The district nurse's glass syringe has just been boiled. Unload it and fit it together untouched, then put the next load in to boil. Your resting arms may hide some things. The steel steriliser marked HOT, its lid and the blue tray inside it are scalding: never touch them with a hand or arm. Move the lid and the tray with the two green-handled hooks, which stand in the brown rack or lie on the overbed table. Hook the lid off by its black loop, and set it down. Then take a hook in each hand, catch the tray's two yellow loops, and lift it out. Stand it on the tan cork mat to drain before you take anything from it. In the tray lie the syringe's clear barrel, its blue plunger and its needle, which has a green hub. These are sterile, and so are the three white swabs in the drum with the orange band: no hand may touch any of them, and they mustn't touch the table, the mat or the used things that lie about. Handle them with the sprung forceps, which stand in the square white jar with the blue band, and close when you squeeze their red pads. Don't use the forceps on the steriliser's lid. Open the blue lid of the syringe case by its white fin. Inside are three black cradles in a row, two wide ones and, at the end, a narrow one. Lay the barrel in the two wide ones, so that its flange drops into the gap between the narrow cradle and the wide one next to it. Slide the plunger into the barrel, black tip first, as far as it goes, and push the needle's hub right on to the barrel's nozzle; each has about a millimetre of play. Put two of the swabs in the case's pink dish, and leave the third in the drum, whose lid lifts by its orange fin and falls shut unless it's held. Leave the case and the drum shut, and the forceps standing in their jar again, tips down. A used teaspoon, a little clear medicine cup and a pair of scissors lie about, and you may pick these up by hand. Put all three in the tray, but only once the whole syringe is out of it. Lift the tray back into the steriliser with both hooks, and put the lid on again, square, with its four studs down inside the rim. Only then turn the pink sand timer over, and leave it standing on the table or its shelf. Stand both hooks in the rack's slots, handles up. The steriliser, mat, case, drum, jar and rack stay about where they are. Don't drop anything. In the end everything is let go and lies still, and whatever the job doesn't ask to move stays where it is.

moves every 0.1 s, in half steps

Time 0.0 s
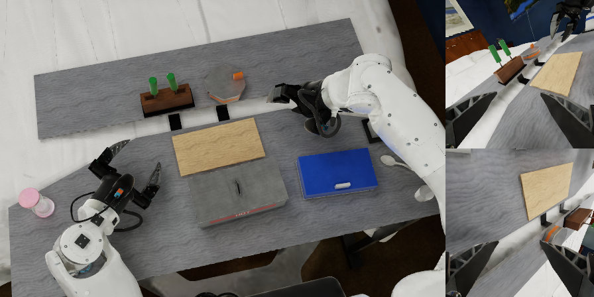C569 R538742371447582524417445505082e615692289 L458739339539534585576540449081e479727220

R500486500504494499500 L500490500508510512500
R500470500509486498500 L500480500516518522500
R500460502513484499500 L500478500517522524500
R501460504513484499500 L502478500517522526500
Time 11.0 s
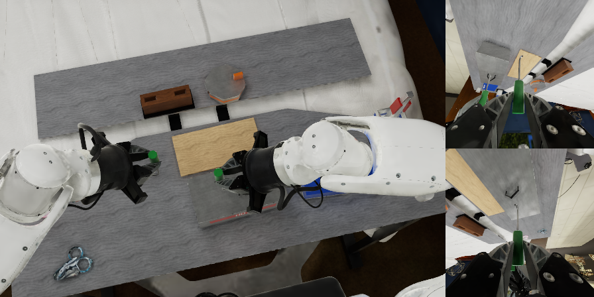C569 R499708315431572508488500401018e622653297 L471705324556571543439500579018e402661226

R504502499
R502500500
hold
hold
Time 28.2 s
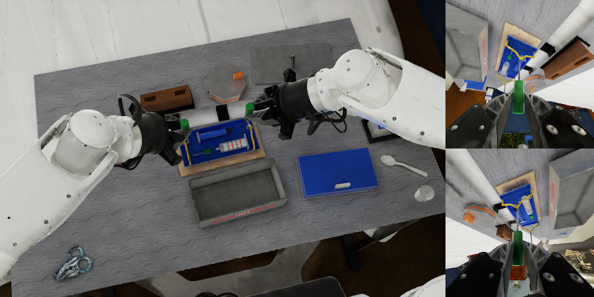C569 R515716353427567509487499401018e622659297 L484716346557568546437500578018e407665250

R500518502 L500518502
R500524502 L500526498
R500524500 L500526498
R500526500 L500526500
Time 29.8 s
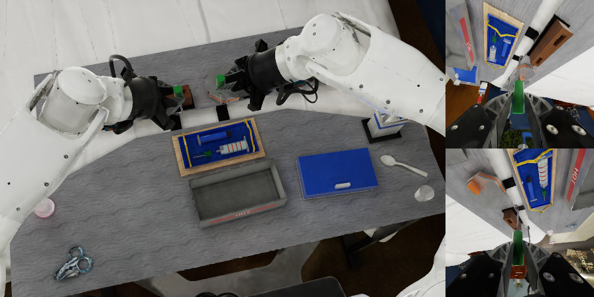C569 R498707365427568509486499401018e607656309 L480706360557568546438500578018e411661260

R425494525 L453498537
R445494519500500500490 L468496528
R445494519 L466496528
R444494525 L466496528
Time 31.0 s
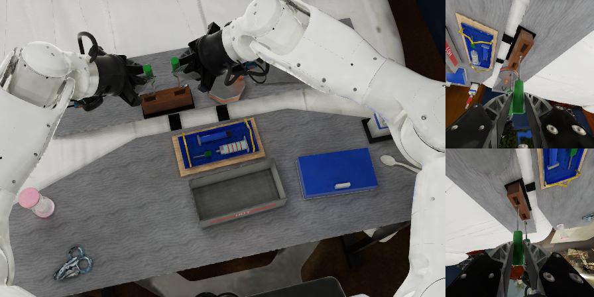C569 R476707375427567509486499401018e584657317 L465706372557568546437500578018e414660266

R490512500 L495512503
R490512500 L495512503
R491512502500502500490 L495510503
R491512502 L497510504
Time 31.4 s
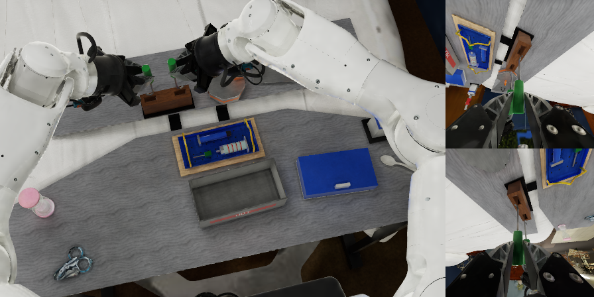C569 R475709375427568510486499401018e582658317 L464708373557568546437500578018e415660267

R494506499 L498506502
R496502499 L500504498
hold
hold
R498508498 L500510498
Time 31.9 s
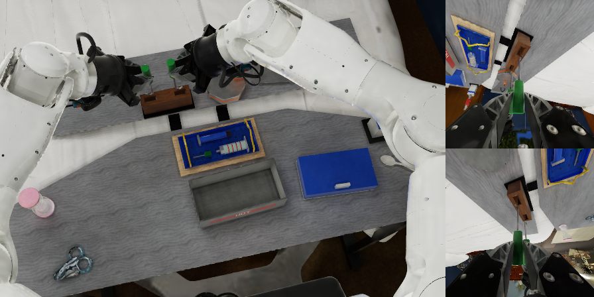C569 R474709375427567510485499401018e581659317 L464709373557568546437500578018e415660267

R499516496500498498490 L500518498
R499530496 L500530498
R496536497 L502536500
R498542498 L504542499
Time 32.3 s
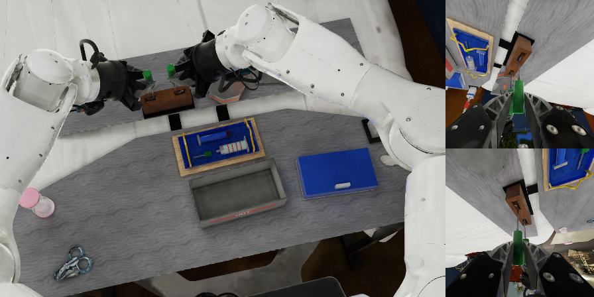C569 R474714375427568510486499401018e580660317 L464713373557568546437500578018e415662267

R498540498 L504540499
R498542498 L502542498
R496542499 L502540500
R498526498498500500514 L502526500498502500514
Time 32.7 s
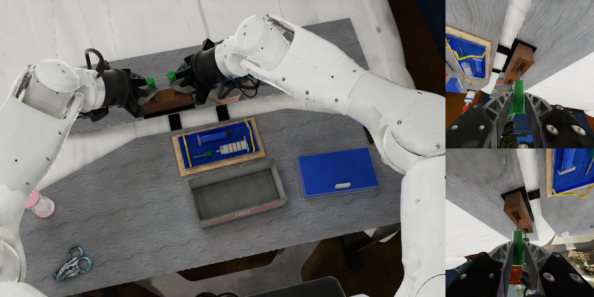C569 R473722375427568510486499401018e579664317 L465722373557568546438500578019e416665268

R498510498 L502510500
hold
R498500498500500500491 L500500500500500500491
R498500498500500500490 L500500498500500500490
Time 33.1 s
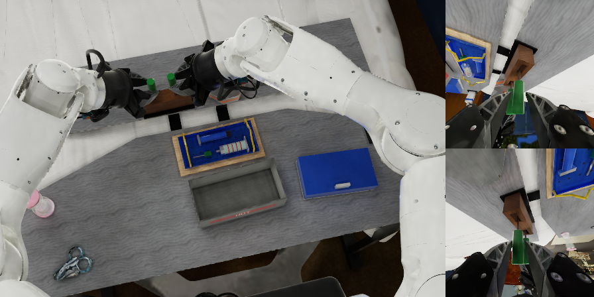C569 R473722375427568510486499401024e579664317 L465722373557568545438500578024e417665268

R500500498500500500494 L500500498500500500494
L500500500
hold
hold
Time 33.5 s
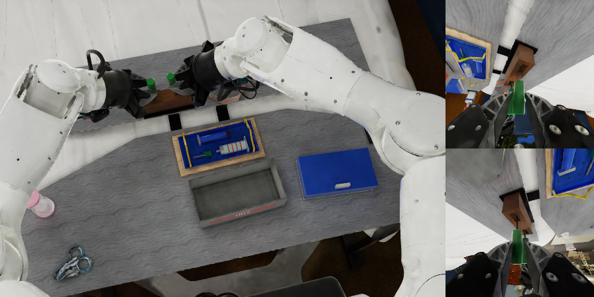C569 R473722375427568510486499401021e579664317 L465722373557568545438500578021e416665268

R500502500500500500519 L500498500500500500519
R500502500500500500519 L500498500500500500519
R500500500500500500511 L500498500500500500511
hold
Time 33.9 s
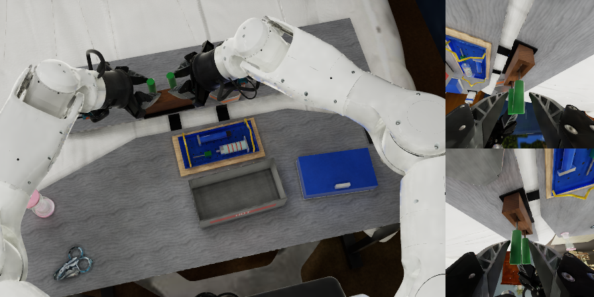C569 R473722375427568510486499401039e580664317 L465722373557569545438500578039e416665267

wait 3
R525476497 L481476484
R552452494 L459452469
R567446493 L454450464502496500500
R566454487500500498500 L465462464502496498500
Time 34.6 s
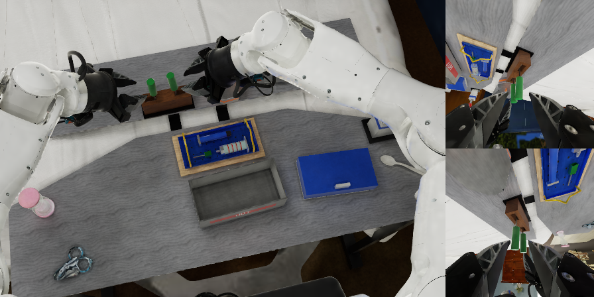C569 R482715372428569509486499401040e589660316 L458715367557568546437500577039e411662261

R547470489 L481480474
R546484483502498490500 L489490483503490495500
R556498469501496484500 L495496487506480491500
R565500464500494482500 L491502482506478489500
